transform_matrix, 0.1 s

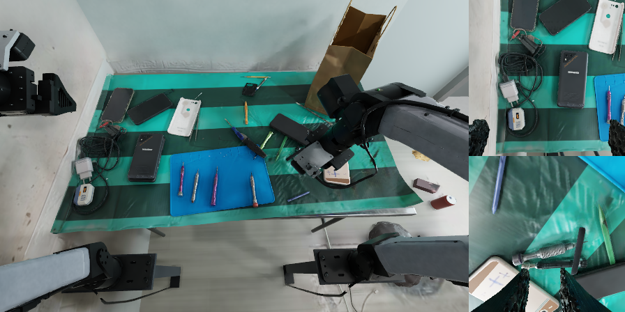R 254 -213 102, 9 10 -99, 78 61 14, 26. L 273 352 301, 45 -2 -90, 2 -100 3, 93. Camera -5 14 609, 48 -3 -88, -3 -100 1
right matrix: -0.617 0.781 0.093 0.254 0.787 0.609 0.103 -0.213 0.024 0.137 -0.990 0.102; gripper: 0.026
left matrix: 0.895 0.016 0.445 0.273 0.030 -0.999 -0.023 0.352 0.445 0.034 -0.895 0.301; gripper: 0.093

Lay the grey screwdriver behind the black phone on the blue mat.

right matrix: -0.419 0.901 0.108 0.272 0.902 0.399 0.167 -0.278 0.107 0.168 -0.980 0.101; gripper: 0.027
left matrix: 0.895 0.016 0.446 0.273 0.029 -0.999 -0.023 0.353 0.446 0.033 -0.895 0.301; gripper: 0.094
